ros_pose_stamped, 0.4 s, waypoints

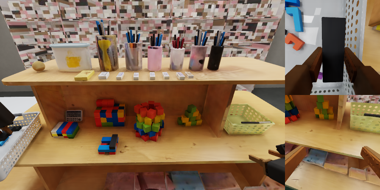R 437 -375 111, 85 24 -47, 26 -96 0, 72. L 531 561 108, 28 -1 -96, 21 -98 7, 24. Base. Camera 132 -3 482, 89 3 -46, 3 -100 -1
right_pose: {position: {x: 0.4369, y: -0.3754, z: 0.1105}, orientation: {x: -0.850, y: -0.113, z: -0.510, w: 0.071}}
right_gripper: {position: 0.0720}
left_pose: {position: {x: 0.5310, y: 0.5606, z: 0.1078}, orientation: {x: 0.984, y: 0.109, z: 0.141, w: 0.020}}
left_gripper: {position: 0.0236}
base: {forward: 0.0000, left: 0.0000, turn_left: 0.000}

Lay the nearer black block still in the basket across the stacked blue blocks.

right_pose: {position: {x: 0.4368, y: -0.3754, z: 0.1104}, orientation: {x: -0.849, y: -0.113, z: -0.511, w: 0.070}}
left_pose: {position: {x: 0.5279, y: 0.4029, z: 0.1086}, orientation: {x: 0.987, y: 0.068, z: 0.141, w: 0.029}}
left_gripper: {position: 0.0184}
